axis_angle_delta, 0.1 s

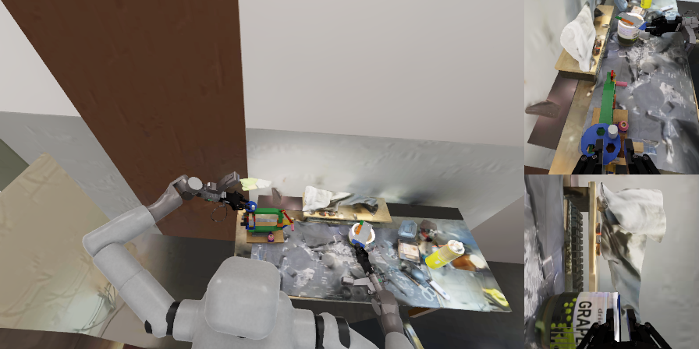R 406 -485 123, 96 27 0, 0 1 100, 15. L 470 59 320, 15 -80 -58, -98 -19 0, 24. Camera -102 -39 1193, 65 4 -76, 8 -100 2

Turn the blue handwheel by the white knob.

right position: -0.9 -0.2 -0.1; rotation: 0.12 0.97 0.21 0.3; gripper: 1.6
left gripper: 2.5
